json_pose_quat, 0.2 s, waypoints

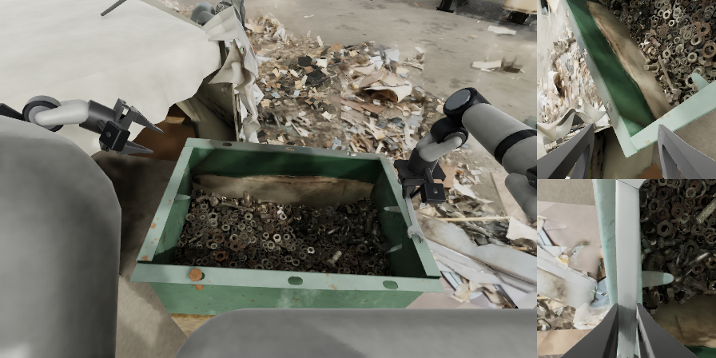R 521 -306 250, -9 -3 -100, 9 100 -4, 14. L 544 326 415, 26 -68 -69, -53 50 -69, 49. Base. Camera 63 58 786, 69 1 -72, 0 -100 -1
{"right": {"position": [0.521, -0.306, 0.250], "rotation": [0.043, -0.046, -0.998, 0.018], "gripper": 0.014}, "left": {"position": [0.544, 0.326, 0.415], "rotation": [0.009, -0.309, 0.866, -0.394], "gripper": 0.049}, "base": [0.000, 0.000, 0.000]}

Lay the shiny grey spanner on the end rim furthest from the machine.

{"right": {"position": [0.516, -0.313, 0.244], "rotation": [0.051, -0.022, -0.998, 0.015], "gripper": 0.000}, "left": {"rotation": [0.009, -0.308, 0.866, -0.393], "gripper": 0.051}}
